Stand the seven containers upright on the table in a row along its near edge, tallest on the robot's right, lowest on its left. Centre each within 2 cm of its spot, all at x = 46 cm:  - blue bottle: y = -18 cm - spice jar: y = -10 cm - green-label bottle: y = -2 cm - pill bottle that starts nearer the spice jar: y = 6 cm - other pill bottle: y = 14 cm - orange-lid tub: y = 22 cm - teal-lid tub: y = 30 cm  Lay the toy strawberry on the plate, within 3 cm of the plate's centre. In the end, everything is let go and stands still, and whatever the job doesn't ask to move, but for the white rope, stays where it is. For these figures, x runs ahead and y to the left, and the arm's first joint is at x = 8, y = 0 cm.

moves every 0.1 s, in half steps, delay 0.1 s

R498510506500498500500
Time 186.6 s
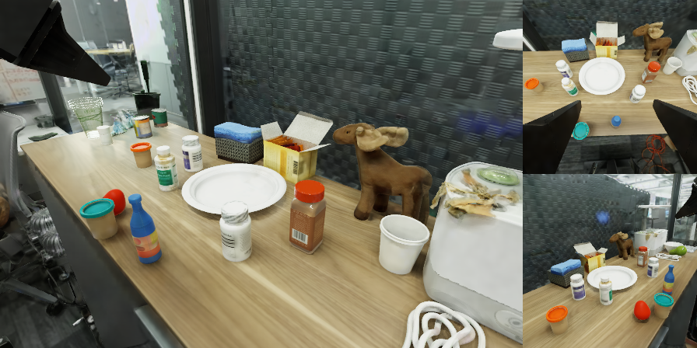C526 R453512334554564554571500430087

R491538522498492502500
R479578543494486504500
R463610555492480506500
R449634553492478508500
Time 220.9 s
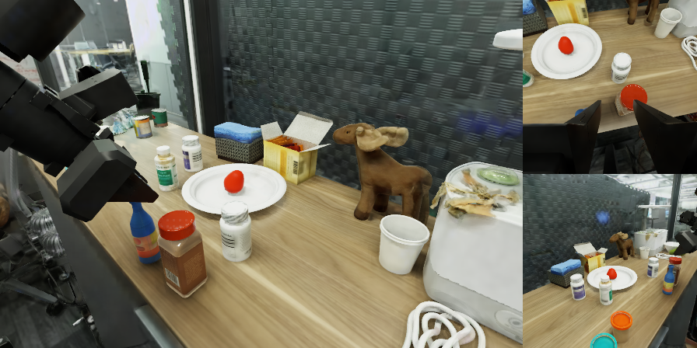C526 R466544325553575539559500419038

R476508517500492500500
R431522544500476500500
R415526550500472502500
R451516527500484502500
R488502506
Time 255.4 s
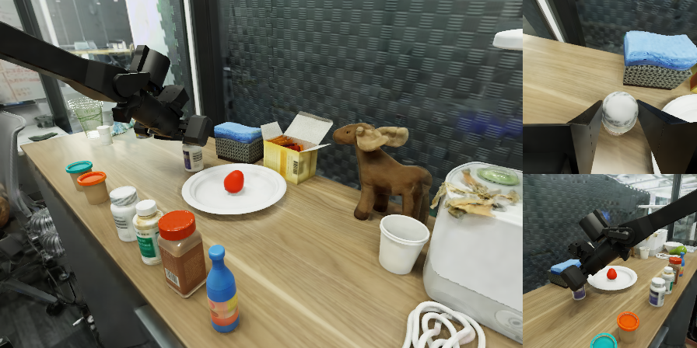C526 R458560415533563571591500458035

R492462482
R485454472502502500490
R490472480
R496490492
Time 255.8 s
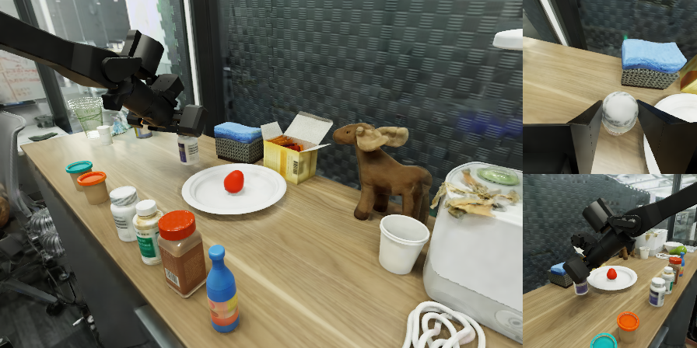C526 R456553412533562571591500458035

R500500498
hold
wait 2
R498498498
R492496488
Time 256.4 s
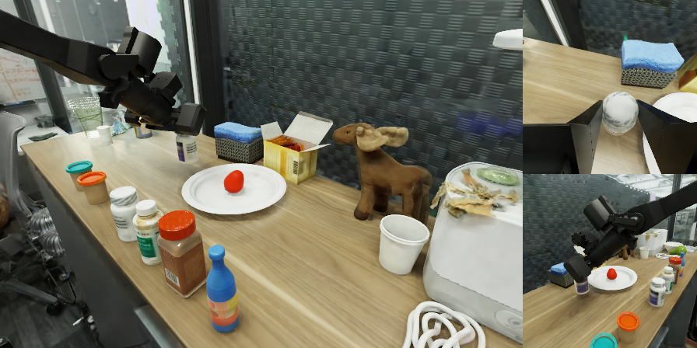C526 R456553412533562571591500458035

R483496474500502500490
R475494459500504500490
R469492447500504500490
R460496435498504502490
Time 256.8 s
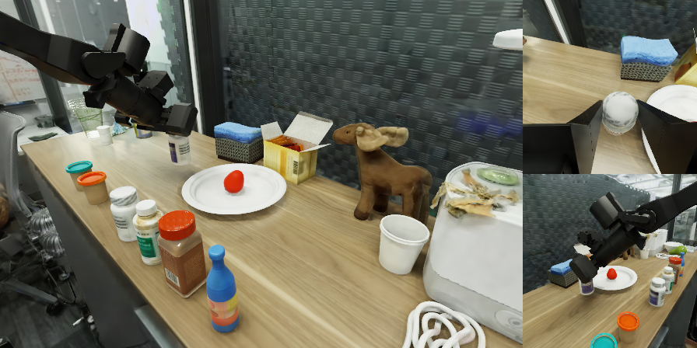C526 R452552406534562570590500456035

R456500425
R454506417498504502490
R454510413500506500490
R454512409500506500490
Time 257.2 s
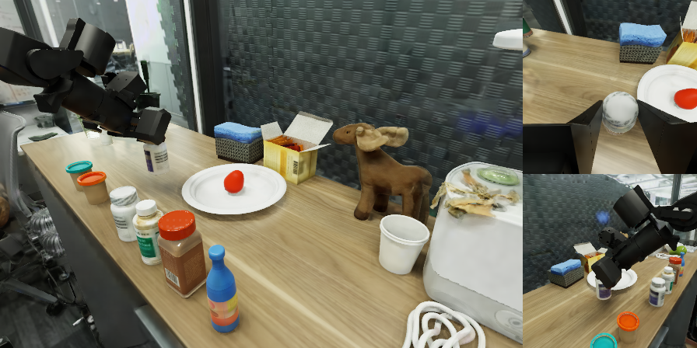C526 R443551390536563569589500454035

R458518409
R460522415500504500490
R466524425
R472522437500504500490
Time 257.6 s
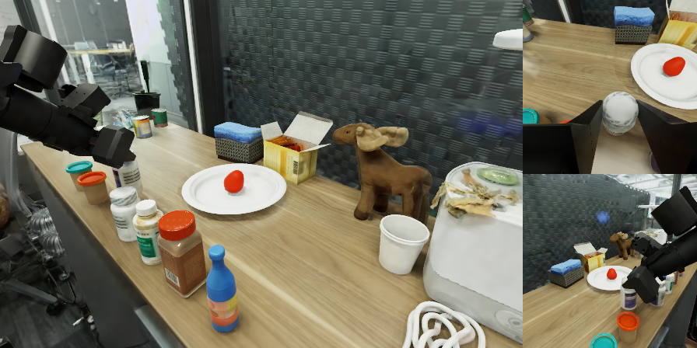C526 R435553373538563568587500451035

R479520450
R487512470
R496504488
hold
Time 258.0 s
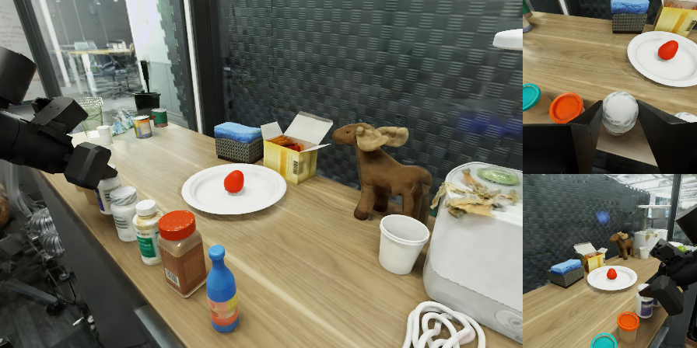C526 R431556364539563567587500450035

hold
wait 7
R502508500
R502516498
R500520498
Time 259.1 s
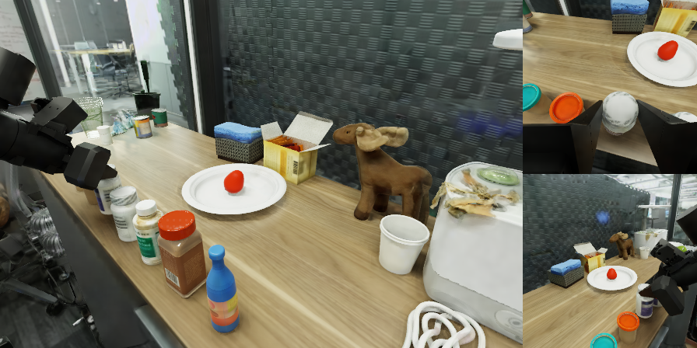C526 R431557364539562568587500450035

R500518500
R500512500
R498510498
R498506500500502502521
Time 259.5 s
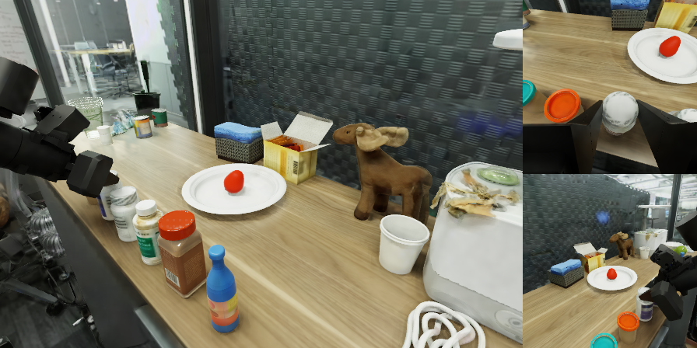C526 R431559364539562568587500450035

R498504500500502502521
R500500500500500500516
hold
hold
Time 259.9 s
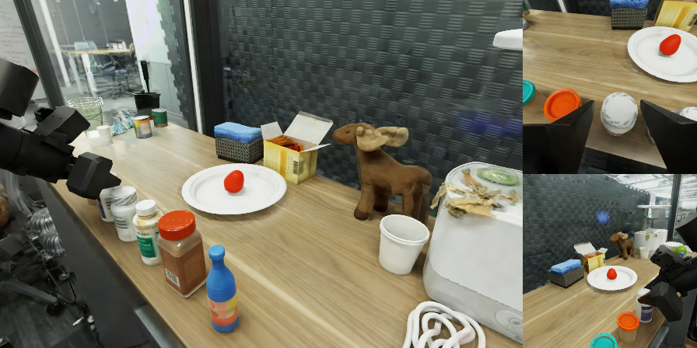C526 R431560364539562568586500449055

hold
hold
R498492494
R496480490
R488460480
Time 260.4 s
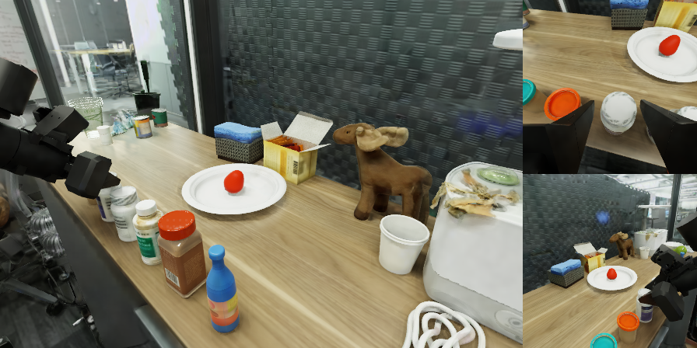C526 R431559363539563567586500449055

R481444472
R477432463
R475428457
R475436457
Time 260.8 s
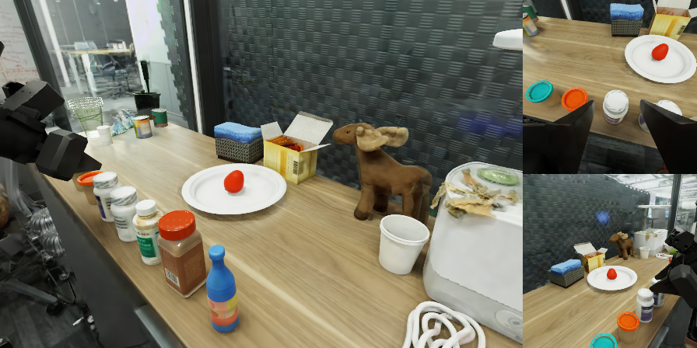C526 R428548358539562568586500450055

R477444463
R488470480
R498488494
hold
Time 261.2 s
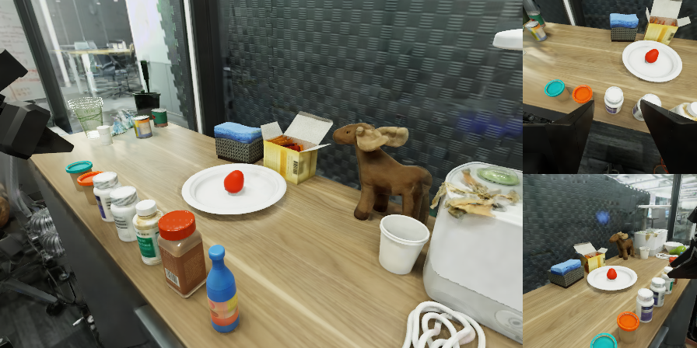C526 R424539352539562568586500450055

hold
hold
hold
hold
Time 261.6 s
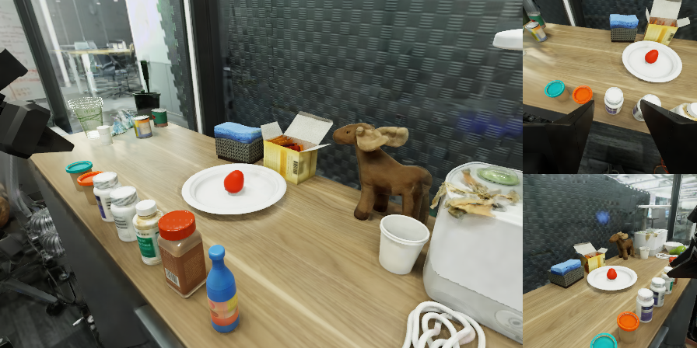C526 R424538352539562568586500450055

hold
hold
hold
hold
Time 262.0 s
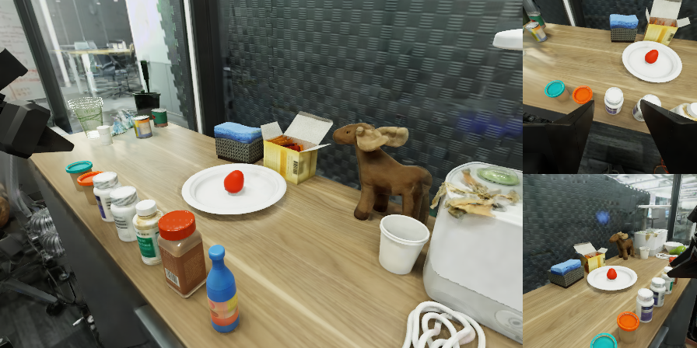C526 R424538352539562568586500450055

hold
hold
hold
hold
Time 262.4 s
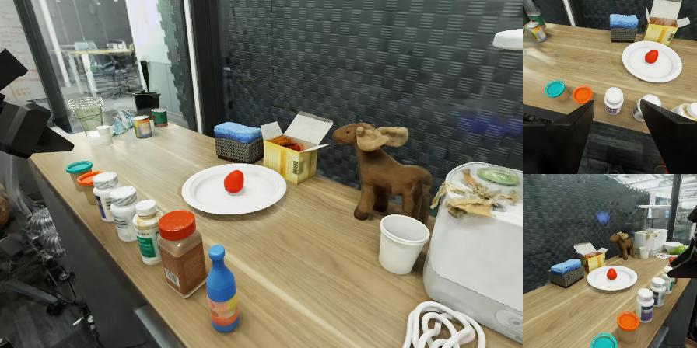C526 R424538352539562568586500450055

done
